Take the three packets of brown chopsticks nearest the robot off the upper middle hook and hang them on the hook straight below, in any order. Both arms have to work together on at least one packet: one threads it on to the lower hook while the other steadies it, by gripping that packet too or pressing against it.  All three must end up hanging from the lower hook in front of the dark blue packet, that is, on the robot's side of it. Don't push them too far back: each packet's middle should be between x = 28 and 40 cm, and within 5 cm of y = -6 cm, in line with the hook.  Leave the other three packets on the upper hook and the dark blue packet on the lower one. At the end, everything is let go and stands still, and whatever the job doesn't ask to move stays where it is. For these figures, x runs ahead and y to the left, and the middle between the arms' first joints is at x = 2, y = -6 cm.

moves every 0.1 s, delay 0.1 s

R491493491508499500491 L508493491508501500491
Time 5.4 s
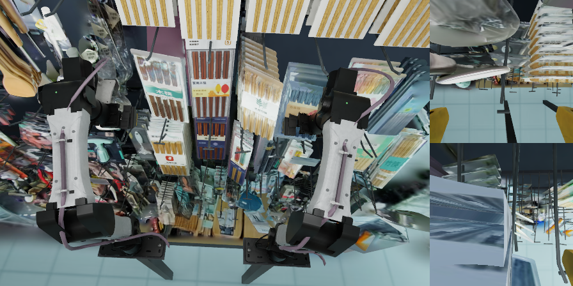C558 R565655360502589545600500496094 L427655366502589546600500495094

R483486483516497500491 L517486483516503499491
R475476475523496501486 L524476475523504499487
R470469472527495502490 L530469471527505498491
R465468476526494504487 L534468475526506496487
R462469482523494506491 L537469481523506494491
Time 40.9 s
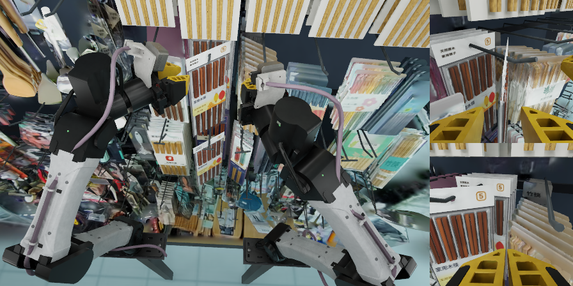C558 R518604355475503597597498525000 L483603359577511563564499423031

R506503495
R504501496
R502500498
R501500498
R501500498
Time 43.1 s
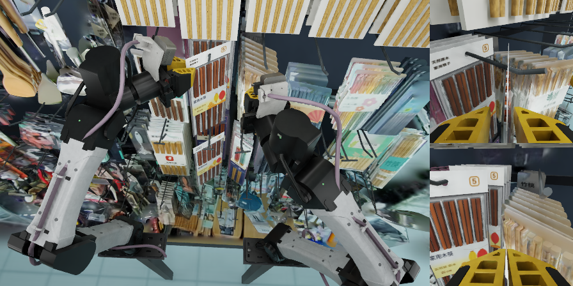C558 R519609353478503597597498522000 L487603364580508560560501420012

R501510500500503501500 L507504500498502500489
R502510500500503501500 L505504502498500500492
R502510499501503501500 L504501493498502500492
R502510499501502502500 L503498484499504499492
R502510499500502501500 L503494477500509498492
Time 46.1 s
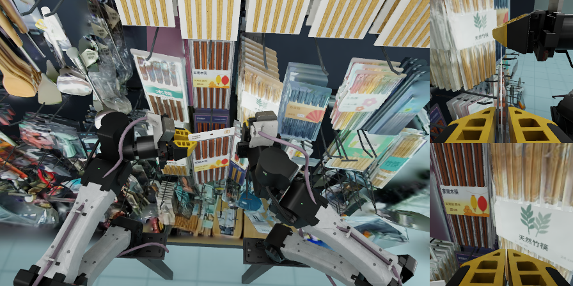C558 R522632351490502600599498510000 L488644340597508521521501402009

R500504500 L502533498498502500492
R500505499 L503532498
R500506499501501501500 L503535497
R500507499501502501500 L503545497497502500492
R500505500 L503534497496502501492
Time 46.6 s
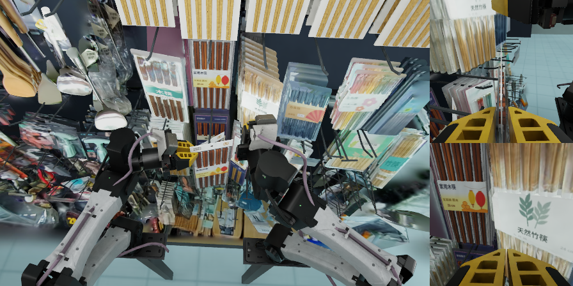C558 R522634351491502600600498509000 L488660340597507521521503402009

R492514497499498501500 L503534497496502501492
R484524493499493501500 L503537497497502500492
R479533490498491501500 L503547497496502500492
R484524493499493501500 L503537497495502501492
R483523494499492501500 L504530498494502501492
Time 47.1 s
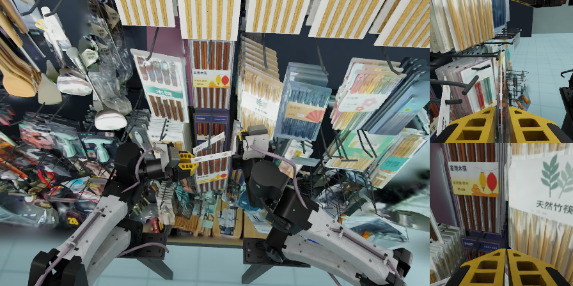C558 R517644348484504599599497516000 L488674340597508521521502402009

R480525494499491502500 L504524499496501500492
R475531493498489501500 L504524499497500500492
R476535493498489501500 L504522502494498502492
R478538493499489501500 L504516507494495502492
R482534494499491500500 L503510508496495502492
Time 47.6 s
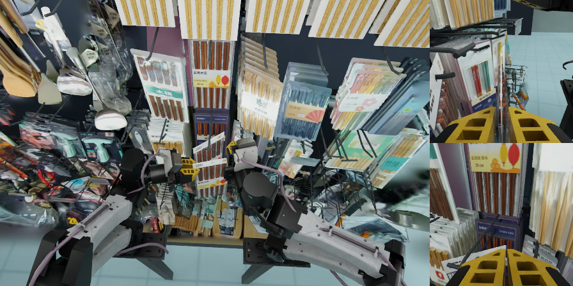C558 R510657347475504597597499525000 L489681341597508523523502403009

R484535494499492500500 L503509511497492501492
R485535494500492501500 L503507513497491501492
R487533495499493500500 L503507512496492501492
R485532498499493498500 L502506511496492501492
R483526499499494499500 L503503509497493500492
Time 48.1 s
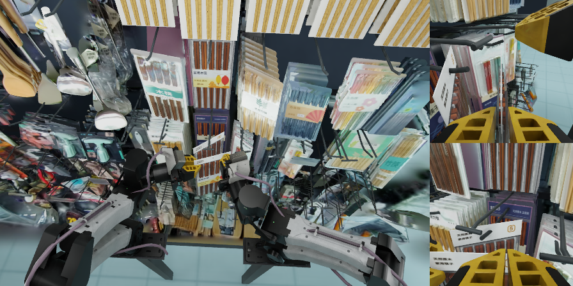C558 R506670345468503595595500532000 L489682345594510531531501405009

R483527500499494498500 L503502508498494499492
R486523500499495498500 L503502507497495499492
R488517502499496498500 L502505505496497500492
R490513503499497498500 L502505503496498500492
R491511504499497499500 L502503502497498499492
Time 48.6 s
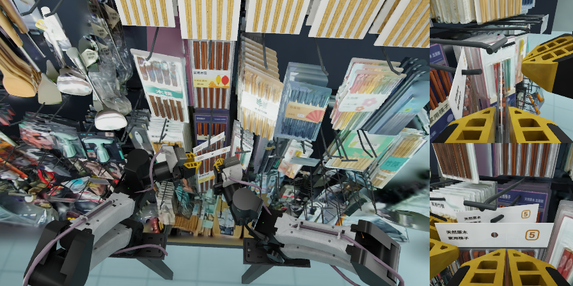C558 R502678346465505593593499535000 L489682348593509536536502407009

R493511505499497499500 L502502502497499499492
R494509505 L502503501497499499492
R494509504498497499500 L502504501497499500492
R494509504498498499500 L502503501497499500492
R495507504 L502504501497499500492
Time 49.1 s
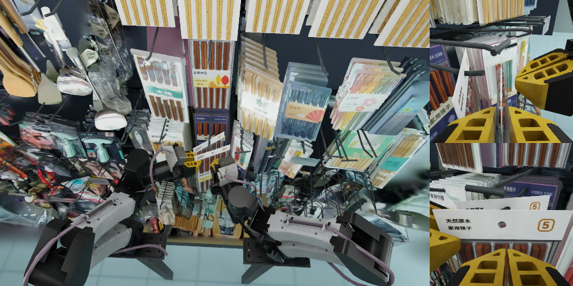C558 R500682348464507593593497537000 L489681348592508537537502407009

R496504503 L502503501
R497502501 L502503500
R498501501 L502503500
R498500501 L502503500
R498500501 L502503500
L502503500
L502503500
L502503500
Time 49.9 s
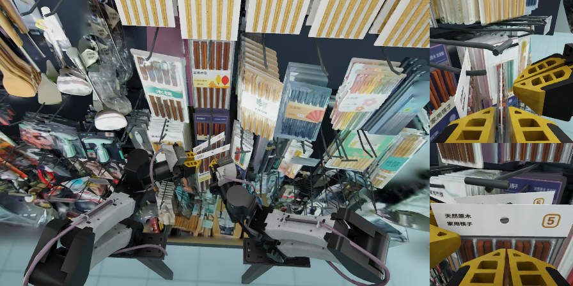C558 R499683349463508593593497537000 L489681349592508538538501408009

L502503499
L502503499
L502503499
L502503499
L502503499
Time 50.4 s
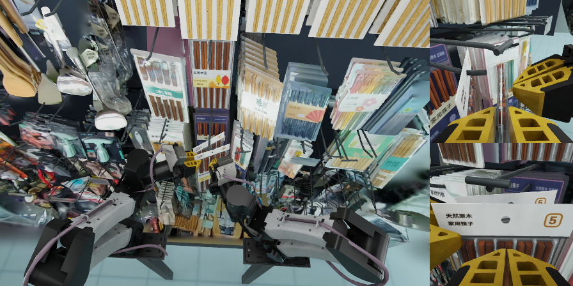C558 R499683349462508592593498538000 L489681349592508538538501408009

L502503499
L502503499
L501502500
L501502500
hold
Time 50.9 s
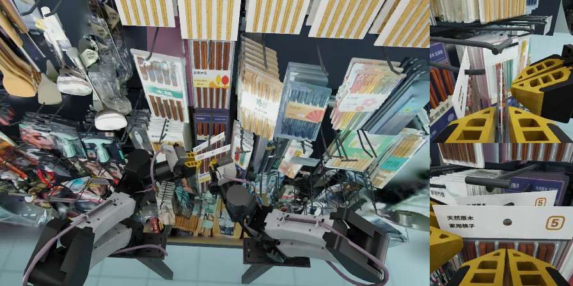C558 R499683349462508592593498538000 L490682349592509538538500408009

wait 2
R498498502 L499499500500500499492
R497497504 L497497501502501499492
R495495505 L495495501503501499492
R495492504 L495495500
R494490505 L496496500
R494490506 L497496500
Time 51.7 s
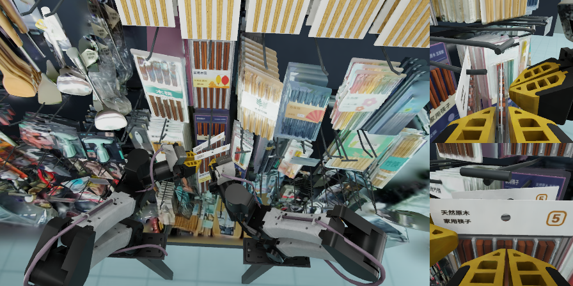C558 R499684350463510593593497537000 L489681349592508538538500407009

R494491507 L497496500
R494491508 L497496500
R494491509 L497496501502499500492
R495491510 L498496501
R495491510 L497496501503499500492
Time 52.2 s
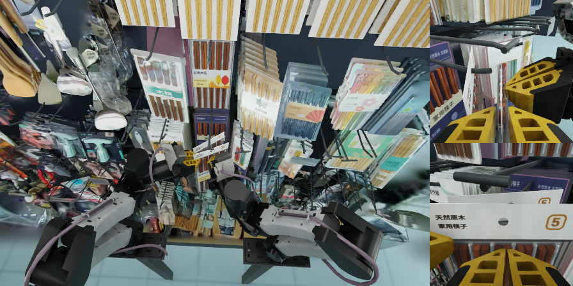C558 R498685353462510592592498538000 L488682350591509540541500409009

R496490510 L497495501503499499492
R496490510 L498495501503500499492
R497490510 L498496501502500500492
R496492510 L498498501501499500492
R497493510 L499498502501498500492
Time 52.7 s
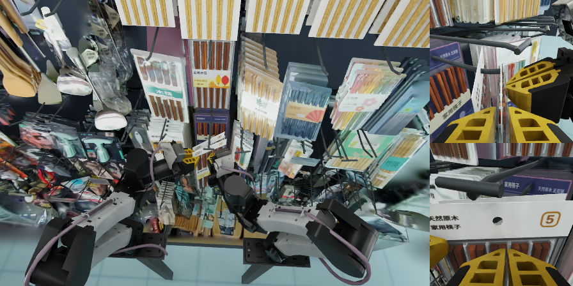C558 R497684356462510592592499539000 L487681352589508545545501411009

R497494511 L500499503501497501492
R497494511 L500500505501495501492
R495493508 L500499504501496501492
R495493508 L501500504501495501492
R495494508 L501500505501495501492
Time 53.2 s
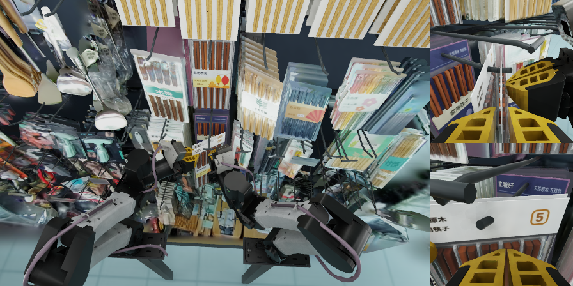C558 R498685359463510593593499537000 L487682354586510550550501414009

R495494508 L500500505501495501492
R494494508 L500501506501496501492
R495495509 L500502507
R495494509 L500502508
R495494506 L500501505
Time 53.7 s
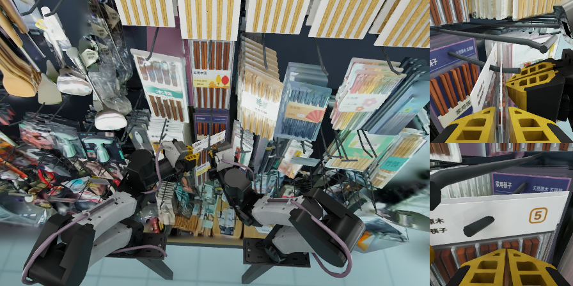C558 R498686362464510593593500537000 L487682356583510555555502416009

R495493503 L500501503
R495493502 L500500502
R495492502 L500500502
R495492502
R495492502
R495492502
R495492502
R495493502
R496494502
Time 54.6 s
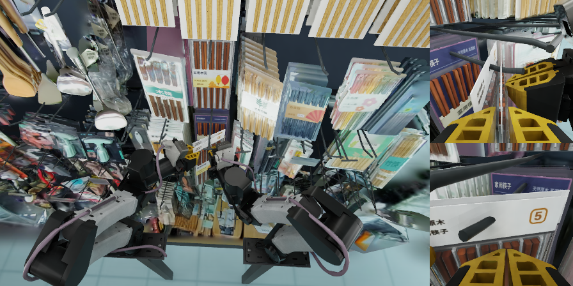C558 R498686363463509593593500537000 L487683357583510555555502417009

R496494502
R496494502
R496494501
R496494501
R496494501
R496494501
R496494501
R497495501
R497496501
R497496501
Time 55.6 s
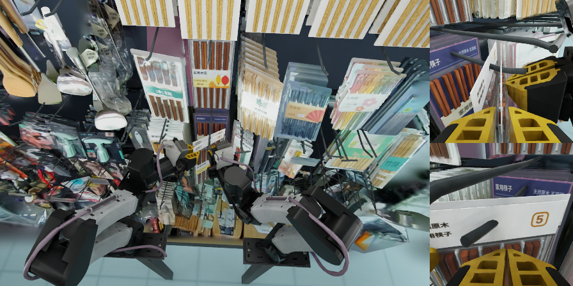C558 R498685363463509593593499537000 L487683357583510555555503417009

R497496501
R497496501
R497496501
R497496501
R498497501
R504496487 L501500499500501500514
R510495474 L501500499500501500513
R517495463 L489496492500501500510
R525504459 L475492488
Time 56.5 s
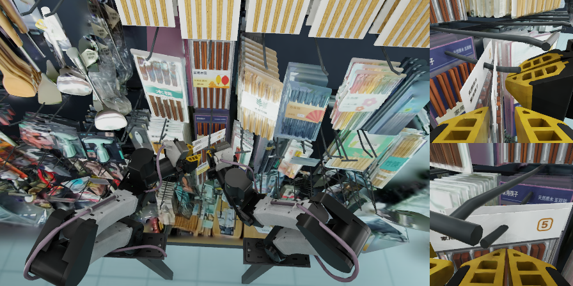C558 R497681357459506591591500541000 L488684355585513551552500415021

R528501463499504498500 L470475484504495498500
R529491468499505498500 L472468481505494498500
R524467483500506501500 L484453489506489498500
R518448498501506502500 L494436500508484498500
R511431506502506505514 L497422508509479498505
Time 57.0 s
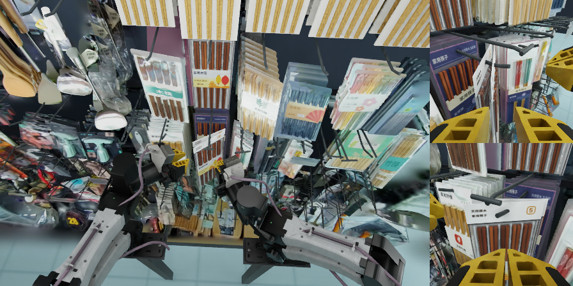C558 R503671345458509591591496542000 L480671347583511555555500417021

R509432506501505504506 L494425513506474497505
R508436506501505503506 L490427516505470496500
R507439507501505502500 L488428518504468496500
R506441508501505501512 L486430520503466496500
R507442508501506500509 L484431520503465496500
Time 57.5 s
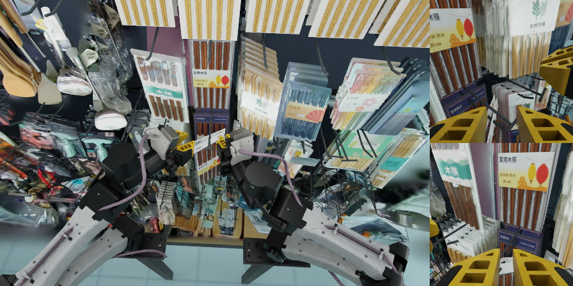C558 R505639347461505592592499539014 L485641346572507569569503428025

R506441508502506500512 L481431519503465495505
R507441508502506500509 L479431518503465495505
R507442508501506500508 L479431517502468495500
R507441508501506499505 L480431515502472495500
R506441507501505499500 L482431512502478495500
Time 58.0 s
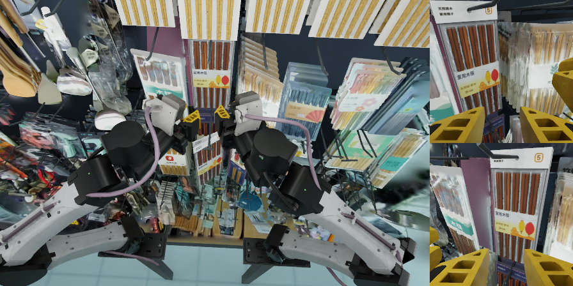C558 R506610349464502593593500536030 L486614349552504585585504448030

R505441507500504499500 L484431510502484496500
R505464506500504500500 L485453507501488496500
R503486504500503500500 L487475504501491496500
R500508504498503497500 L489495504500492498500
R502508503498503498500 L490496503501493497500
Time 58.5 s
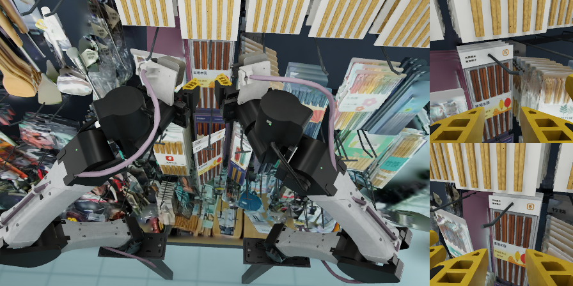C558 R506594350466501594594500534030 L485598351545503589589504455030

R502507503499503498500 L490496502501493497500
R503507503499503498500 L491496502501494497500
R502508503499503498500 L491496502501494497500
R502507503499503498500 L491496502501494497500
R502507503499502498500 L491496502501494497500
R502507503499503499500 L491496502501494497500
R502507503498503499500 L491496502501494497500
R502508503498502499500 L491496502501494497500
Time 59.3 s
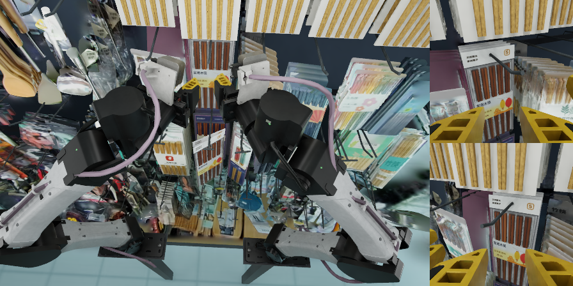C558 R506594350466501594594499534030 L485598352544503590590503456030

R502507503499502498500 L492498502500495498500
R502508502499502498500 L494499501500496499500
R502508502499503498500 L496499500
R502508502498503499500 L497499500
R502508503498502499500 L497499500
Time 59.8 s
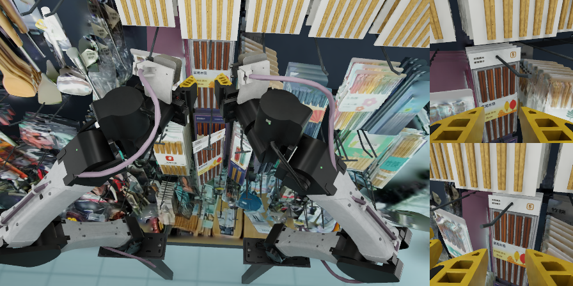C558 R506594350466501594594499534031 L484597352540502592592503460030

R503508503499503499500 L498499500
R502508502 L498499500
R502508502498502498500 L498499500
R502508502498502498500 L498499500
R502508502 L498499500
R501507502
R501507502
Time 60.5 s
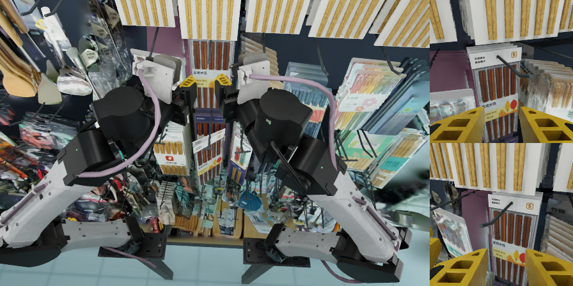C558 R506594350466501594594499534031 L483597352539502592592502461030

R501507502
R501507503
R501508503
R501508503
R501508502
R501508503
R502509517498500499500 L500500515500502499500
R503509532498498498500 L499500530500504499500
R500509537498495498500 L503502536500507500500
R493508536499490499500 L511505537500512501500
R491508536500487500500 L514504538501515501500
R491507534500487500500 L515506537501515501500
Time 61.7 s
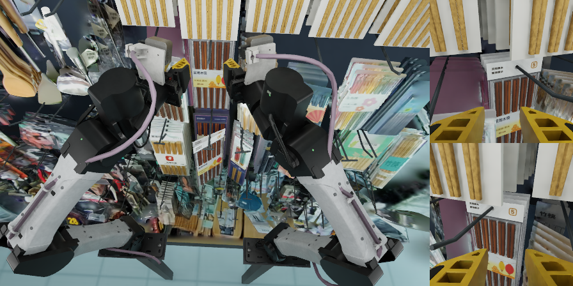C558 R511595366468501595595499532031 L479596367538499592592500462030

R491509534500487500500 L514505536502516500500
R491509536501487501500 L512506537502515500500
R493509534501488501500 L511509537501514501500
R493511531501490501500 L511511535501512501500
R494510529501493501500 L510508531502509500500
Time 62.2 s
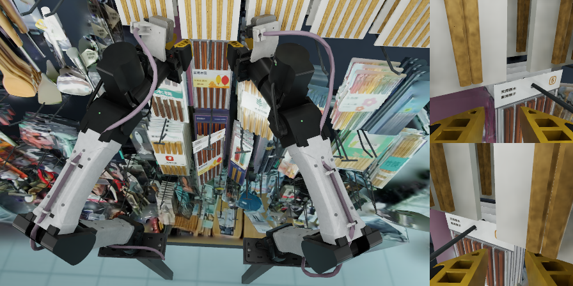C558 R512595382458497590591499542031 L481596383548493587587500451030

R494510523500495501500 L509506524501507499500
R494511519499497501500 L508508519500505499500
R490508512499499502492 L512506513500503500494
R487506507499500502492 L515505508500502500494
R486507505499501502494 L517506506500501500494
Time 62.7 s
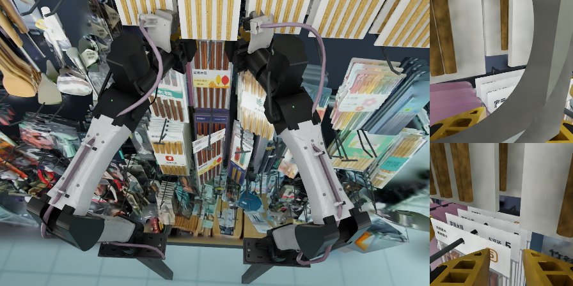C558 R509596388453493588588498547023 L484597390552489585585500447024

R484507505 L519505505
R491508502498503501500 L512505502
R493508497497501500500 L510506498
R493508482495499499500 L510505483496503503500
R493507467493499498500 L509505468495504504500
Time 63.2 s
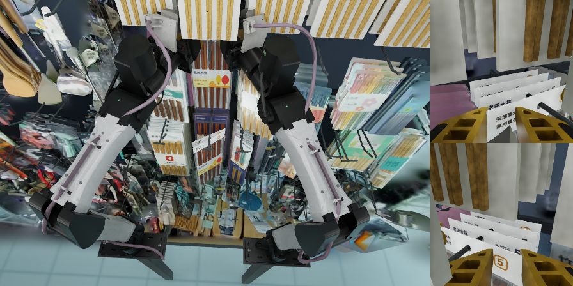C558 R507596388456493590590499544021 L486597390549489587587499451022

R493505455494498498500 L508502455495504505500
R494502451495498498500 L508499451496505504500
R494502459496498499500 L509500459497505504500
R495505463496498499500 L509501463498505504500
R495506464496498498500 L509503465498504504500
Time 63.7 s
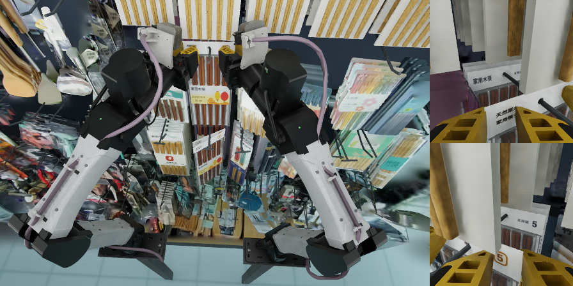C558 R506596371456501590590499544021 L485597372549497587587498451022

R504505476497506499509 L500502471498506504510
R514503489499514500509 L491502478499509504510
R516505510499515500505 L493505485498513504505
R516507523500513500500 L497508487498517504500
R510507529500508500500 L505511487497520505500
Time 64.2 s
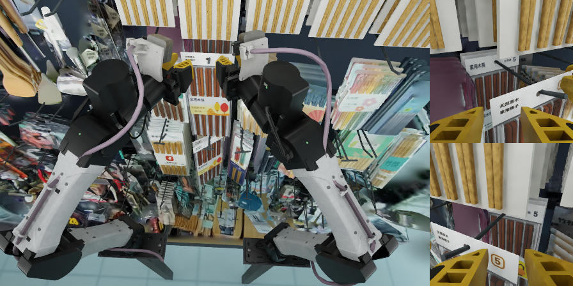C558 R507594366462500593593499538030 L481597364556501583583499444031

R506510533500505500500 L508514486496522506500
R502511526 L509515485496523506500
R499510517 L508512484498524505500
R500511494498502499491 L508507486499519503500
R503512476497504499491 L508505489500514502500
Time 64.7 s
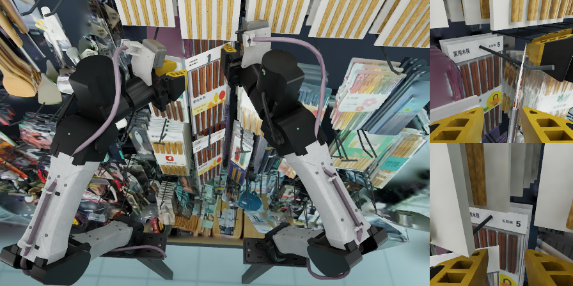C558 R509595375466499594594500534026 L481601361572508569570499428031

R506513466496506498500 L507504493500509502500
R518516464497508499500 L504504496500505502500
R524519471497509499500 L502504499500503502500
R523524478496508498500 L501504500
R517523486496506498500 L500504500
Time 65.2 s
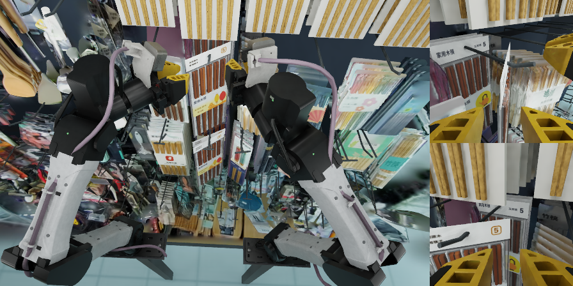C558 R512595359468499595595500532022 L483601359576508565565499424031

R514524492496506498478 L500504500
R511526495496506497478 L500504500
R510526496496505497495 L500504501
R509524498496505497500 L500504501
R508522498496505498500 L500504501
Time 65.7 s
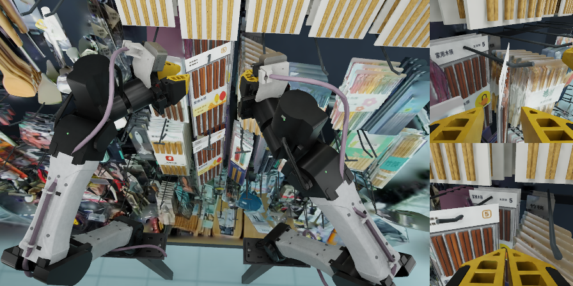C558 R517598355472499596596500528000 L483601359576508564565499424031

R507522499496505497500 L500504501
R507523499496504497500 L500504501
R507523499496504497500 L500504501
R505521500497504498500 L500503501
R503519501497504498500 L500502501
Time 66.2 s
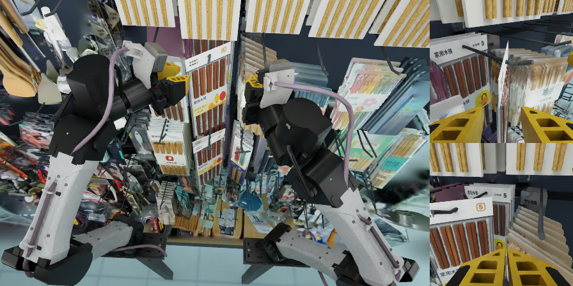C558 R519600353474499597597500526000 L483602358577508564564500423031

R501518503497503498500 L500502501
R501517504497503498500 L500502502
R500516504497503498500 L500502502
R501516503497502498500 L500502502
R501515503497502498500 L500502502
R500515503497502498500 L500502502
R500515503497502498500 L500502502
R500515503497502498500 L500502502
R500515503497502498500
